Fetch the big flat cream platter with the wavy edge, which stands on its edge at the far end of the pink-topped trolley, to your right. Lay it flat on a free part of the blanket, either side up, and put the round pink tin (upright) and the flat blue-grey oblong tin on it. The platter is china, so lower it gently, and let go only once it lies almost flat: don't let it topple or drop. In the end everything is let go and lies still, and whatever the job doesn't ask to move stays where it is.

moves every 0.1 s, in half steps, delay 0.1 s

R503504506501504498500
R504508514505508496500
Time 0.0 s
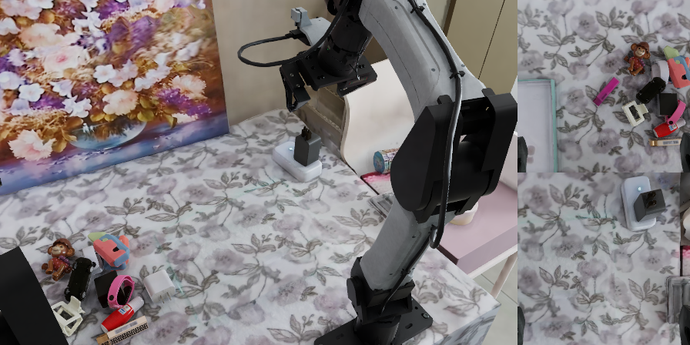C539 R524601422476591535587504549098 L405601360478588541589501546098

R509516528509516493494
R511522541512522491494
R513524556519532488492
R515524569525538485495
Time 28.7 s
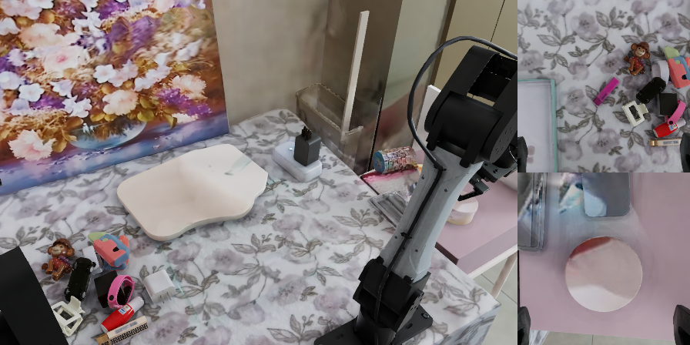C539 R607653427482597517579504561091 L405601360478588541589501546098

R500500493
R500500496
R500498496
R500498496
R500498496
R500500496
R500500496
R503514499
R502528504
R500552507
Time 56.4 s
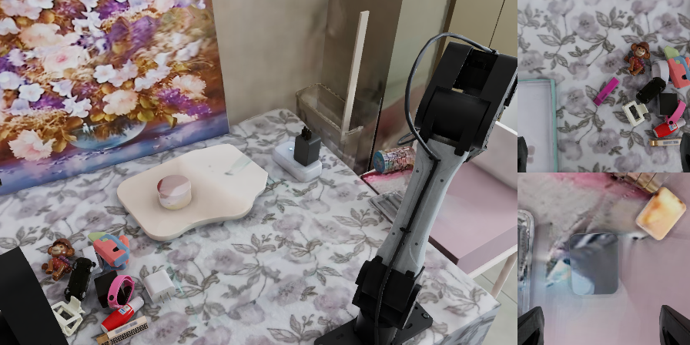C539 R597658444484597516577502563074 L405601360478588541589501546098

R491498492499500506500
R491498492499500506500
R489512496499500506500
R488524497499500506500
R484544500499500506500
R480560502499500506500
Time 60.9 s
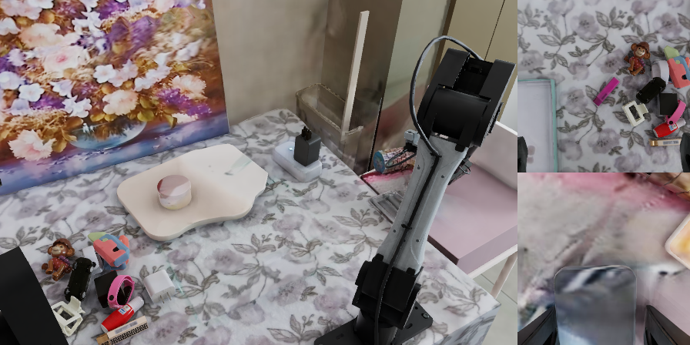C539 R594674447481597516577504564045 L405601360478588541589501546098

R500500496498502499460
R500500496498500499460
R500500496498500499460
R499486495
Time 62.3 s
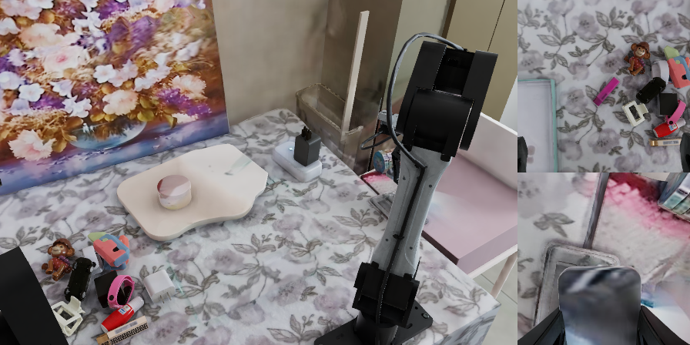C539 R575658439478597512573508568045 L405601360478588541589501546098

R447470492509498493490
R432468490509496493490
R449468496510496492490
R453472498510498492490
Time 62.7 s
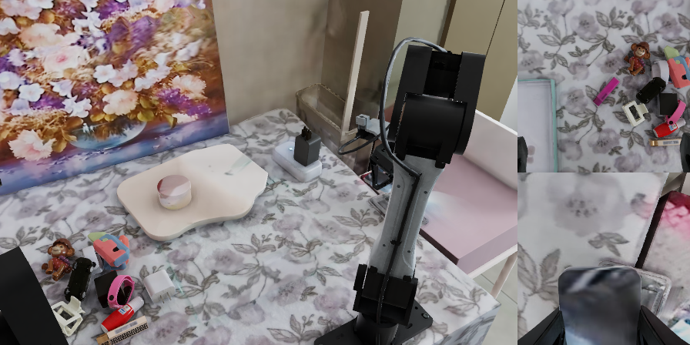C539 R562656435477597509569510572046 L405601360478588541589501546098

R449476496510500492490
R432476493509498493490
R452474499511498493490
R453474505511500493490
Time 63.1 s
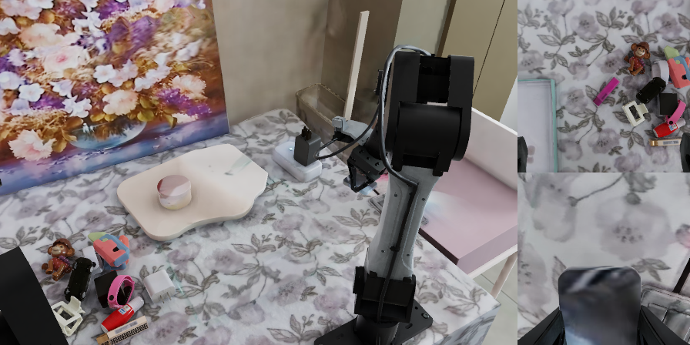C539 R552656433477597508567510574046 L405601360478588541589501546098

R449478505511500493490
R432480502511498493490
R449480505510500494490
R451478513512502495490
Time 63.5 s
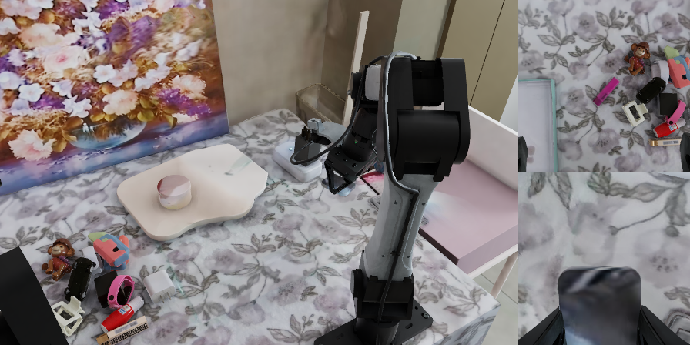C539 R540655431477597506563510577046 L405601360478588541589501546098

R447480520512502495490
R430480521513498494490
R446480521512500495490
R449480532514502496490
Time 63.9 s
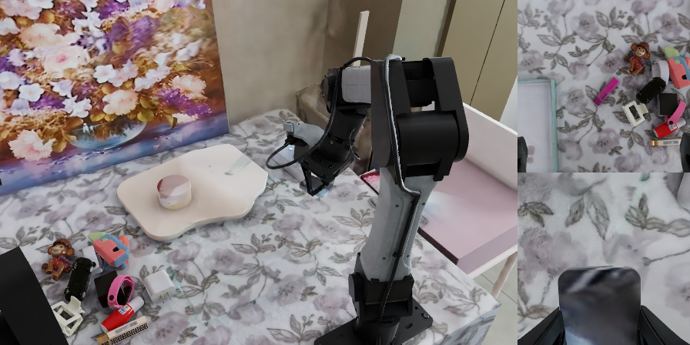C539 R529655429477597505560510579046 L405601360478588541589501546098

R444480544514502496490
R427482553514500496490
R441482549515500497490
R445484551515502497490
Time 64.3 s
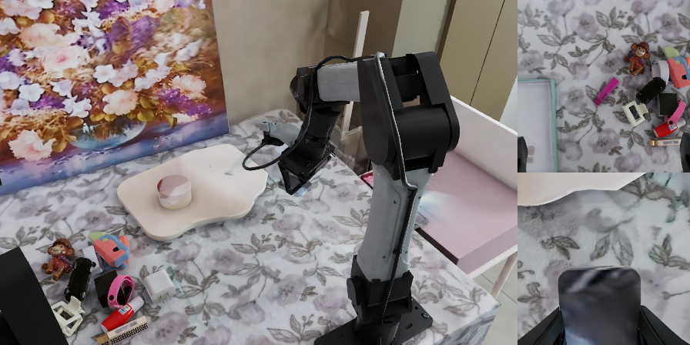C539 R517655431478597504557510582046 L405601360478588541589501546098

R443482554515502497490
R424482562514498499490
R440482555514500499490
R442482556514500499490
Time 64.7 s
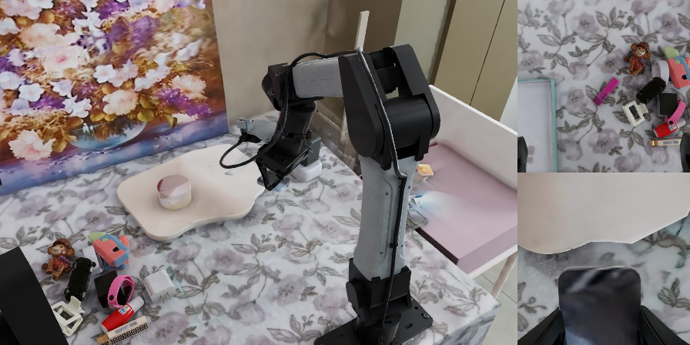C539 R508656435479598504555509583045 L405601360478588541589501546098

R441482558513502498490
R425484565513498498490
R442486552512500500490
R447488548510500499490
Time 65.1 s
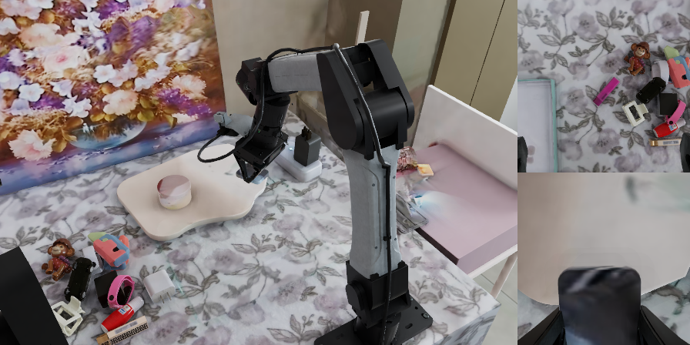C539 R496656442478598505553508585045 L405601360478588541589501546098

R443486550510500499490
R426484563510498499490
R443486550510498499490
R458504540508500498490
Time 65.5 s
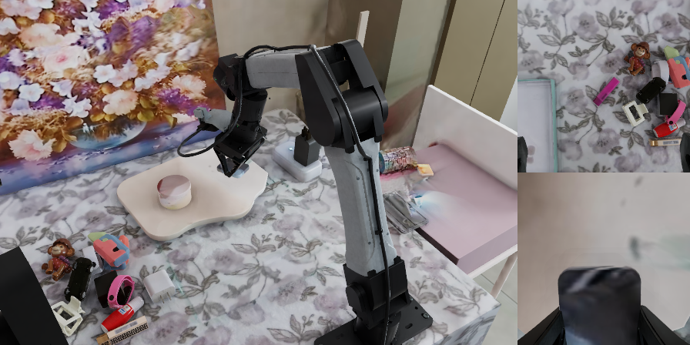C539 R487656447478597505551507586046 L405601360478588541589501546098

R472516532508502498490
R470522536508502498490
R470518536510500499490
R474512536513500501490
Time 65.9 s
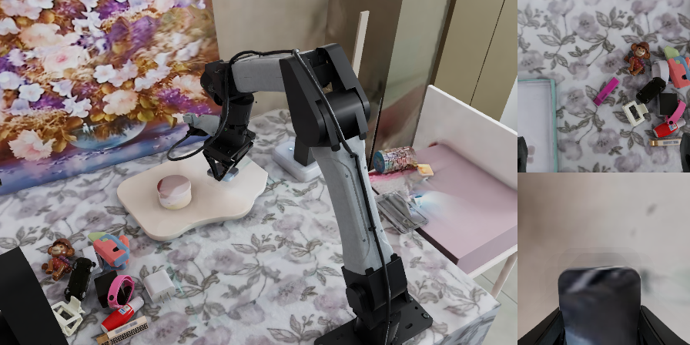C539 R482662448480598502550509586045 L405601360478588541589501546098

R481504536515502502490
R486502536517502503490
R489506531515502502490
R491512527513502501490
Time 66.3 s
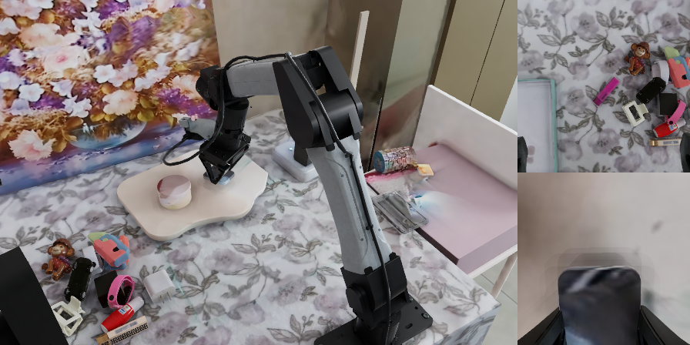C539 R480664449479598503550508586045 L405601360478588541589501546098

R494512522510502499490
R494512522510502499490
R495512520509500501490
R497508521511500502490
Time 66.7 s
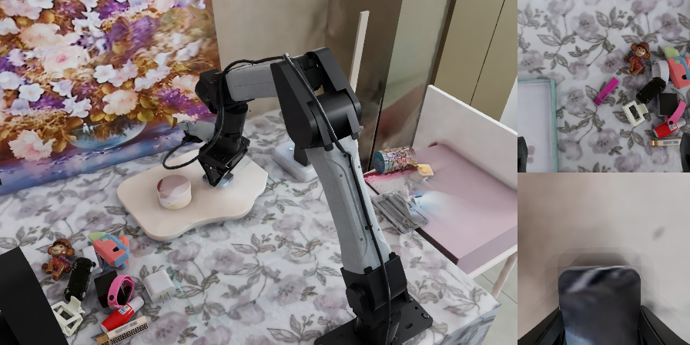C539 R480666450479598504551507586046 L405601360478588541589501546098

R497506521509500501530
R497502521510500499530
R498500520510500499526
R499502518508500498500
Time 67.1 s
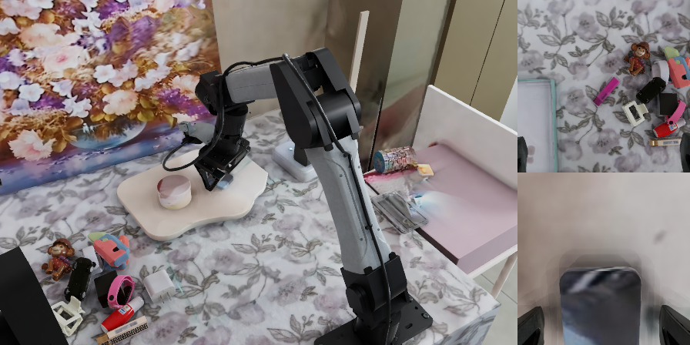C539 R479667450479598505550507586074 L405601360478588541589501546098

R499502518508500498500
R499502518508500498500
R501502519508502498500
R500500521508502498500
R499500518507500500500
R498500515507500500500
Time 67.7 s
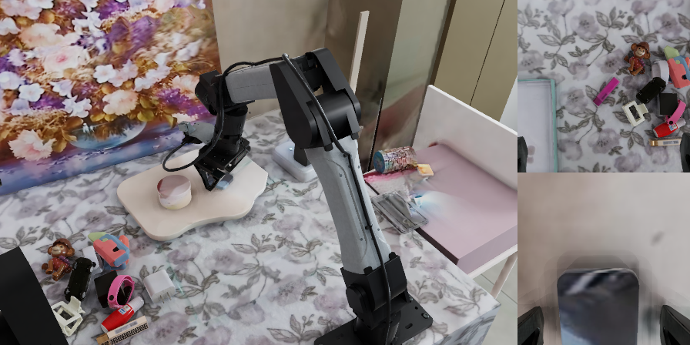C539 R479667450479598505550506586074 L405601360478588541589501546098

R498500515507500500500
R498500515507500500500
R499500513505500499500
R499500513
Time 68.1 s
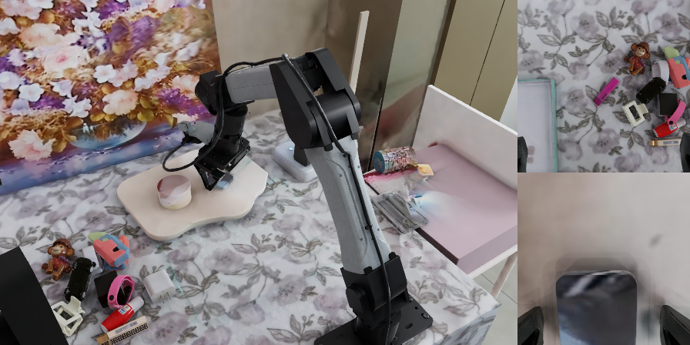C539 R479667451479598506550506586074 L405601360478588541589501546098

R500500512
R500500512
R500500512
R500500512
R500500512
R500500512
R500500512
R499500509
R498498508
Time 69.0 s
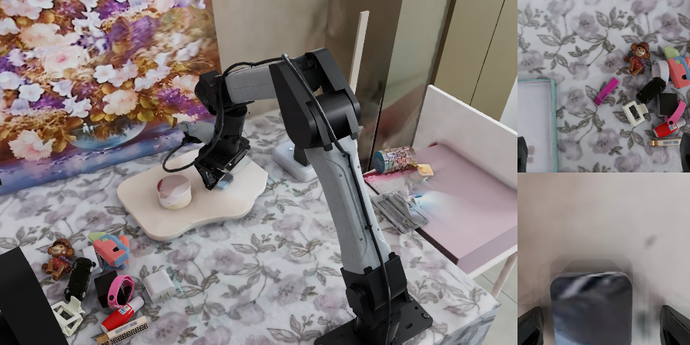C539 R479668452479598507551504586074 L405601360478588541589501546098

R499500506
R499498506
R498498503
R498498503
R502484501
R504468500
R512438495
R518408492
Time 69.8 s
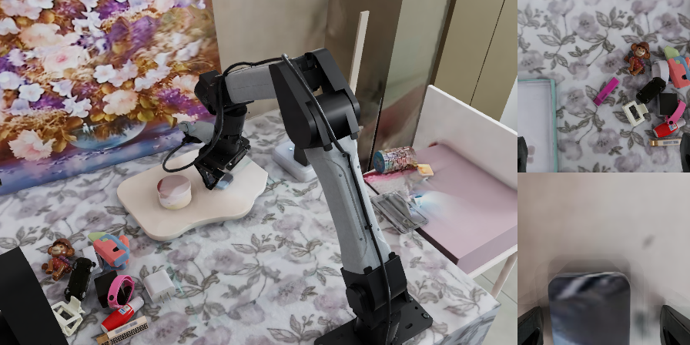C539 R480667451480598507551504586074 L405601360478588541589501546098

R521388492
R522372490506500506500
R521380492506500506500
R521398492506500506500
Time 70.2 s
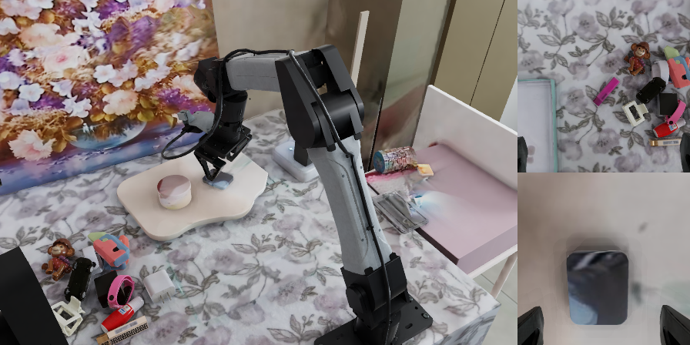C539 R481656450481598506550504586074 L405601360478588541589501546098

R517430494
R516450493
R511458497
R509456501506502506500
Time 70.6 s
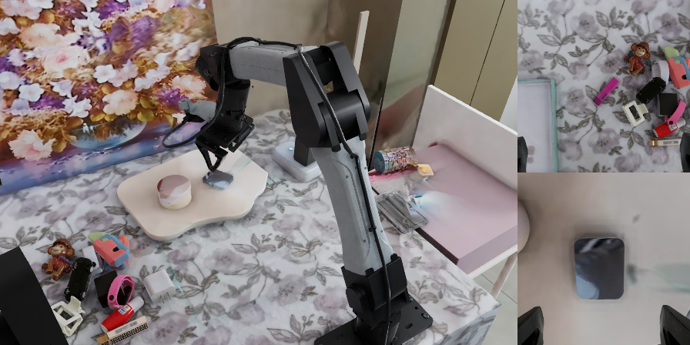C539 R482653449481598505550505586074 L405601360478588541589501546098

R508456502506502506500
R507456504506502506500
R507456504506502506500
R507454504508502507500
R506456506508502507500
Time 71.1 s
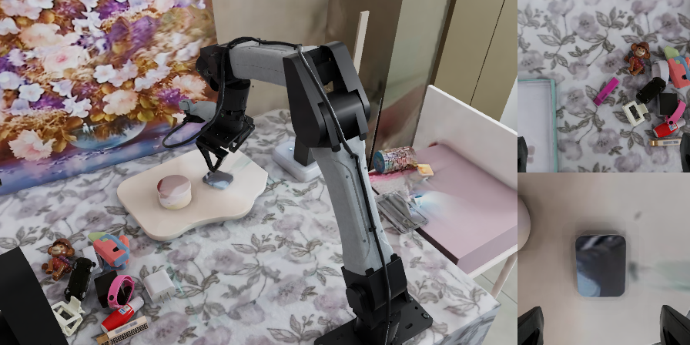C539 R482652449482598505550505586074 L405601360478588541589501546098

R506456506508502507500
R506456506508502507500
R507456504508502507500
R507456504508502507500
R507460504506500506500
R505466503504500505500
R505470503
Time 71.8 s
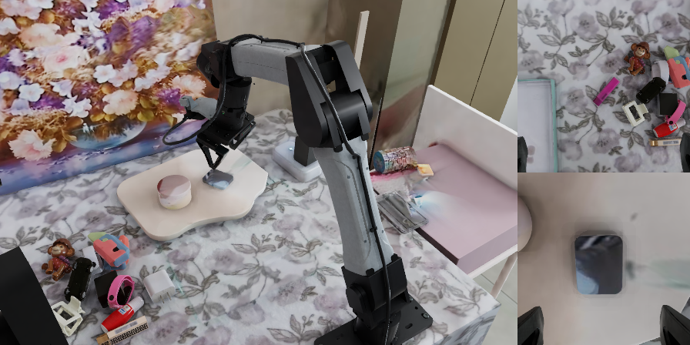C539 R483651449481598506550504586074 L405601360478588541589501546098

R503470502504500505500
R503472502504500505500
R503472502504500505500
R503472502504500505500
R503472502504500505500
R503472502504500505500
R503472502504500505500
R503474502
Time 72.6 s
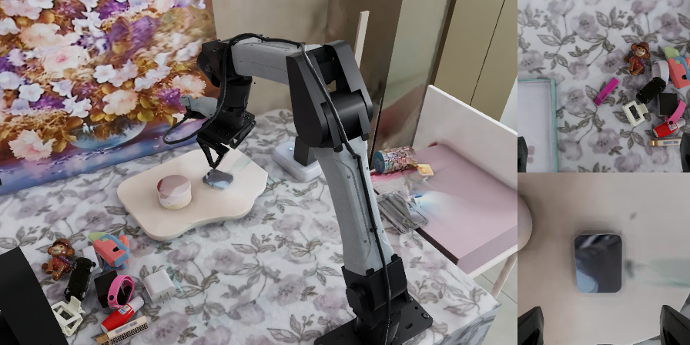C539 R483650449481598506550504586074 L405601360478588541589501546098

R502480501
R499488502
R497496501
hold
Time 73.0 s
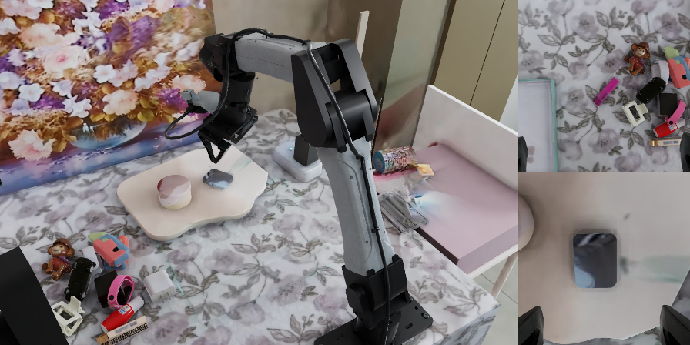C539 R483647449480598508550503586074 L405601360478588541589501546098

hold
hold
hold
hold
hold
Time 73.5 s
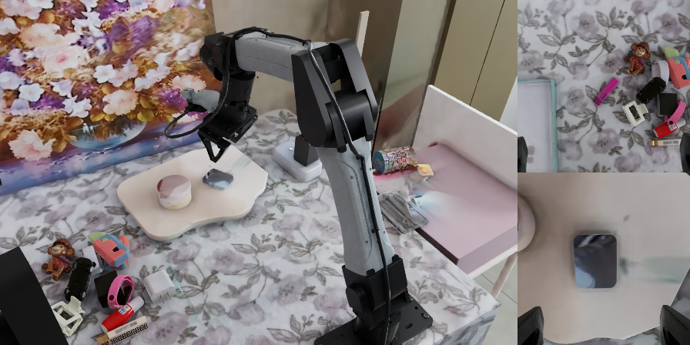C539 R483647450479597508550503586074 L405601360478588541589501546098

hold
hold
hold
hold
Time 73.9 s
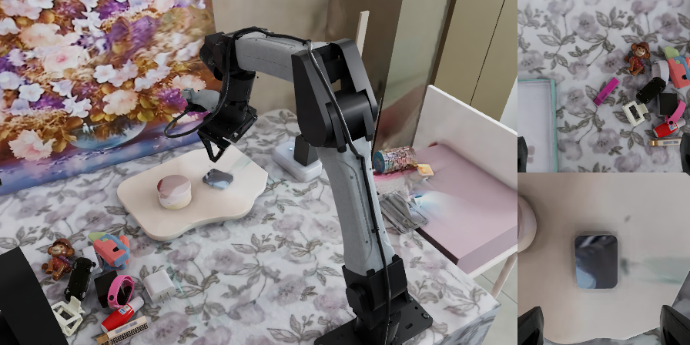C539 R483647449479597508550504586074 L405601360478588541589501546098

hold
hold
hold
hold
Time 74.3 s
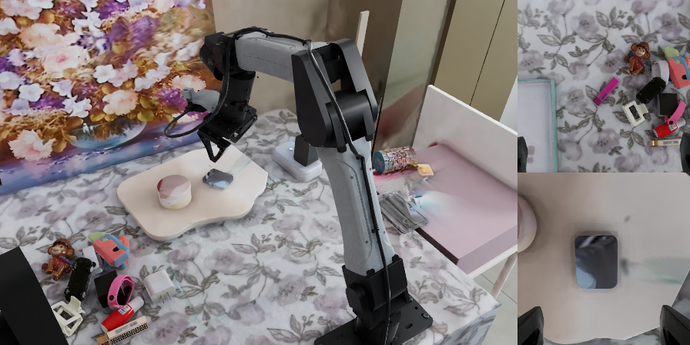C539 R483647449479597508550504586074 L405601360478588541589501546098

hold
hold
hold
hold
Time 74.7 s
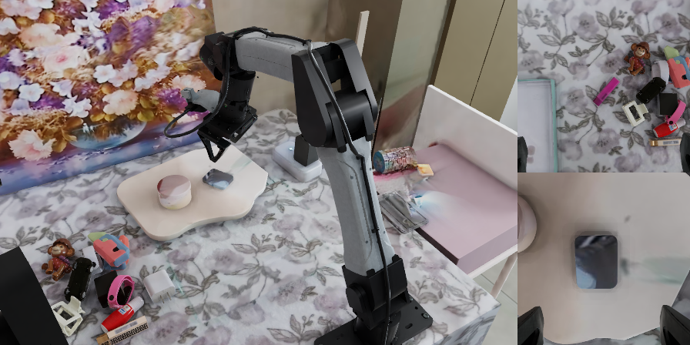C539 R483647449479597508550504586074 L405601360478588541589501546098

done
